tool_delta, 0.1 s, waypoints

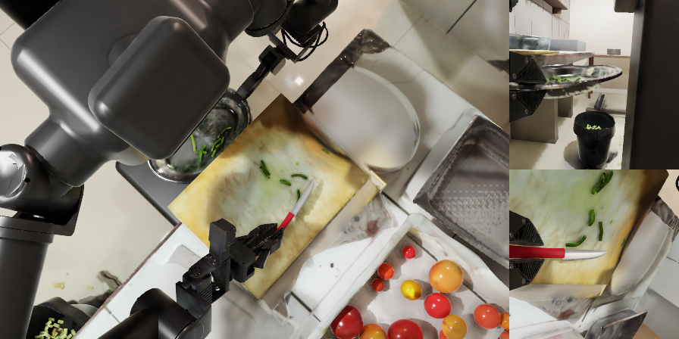R 52 952 10, 67 59 45, 74 -46 -49, 15. L -43 1041 376, -67 22 -71, 12 97 19, 8. Camera 1014, 0 99 17, 100 0 0

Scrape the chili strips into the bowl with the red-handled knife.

R479521529496499501485 L500499501500499500492
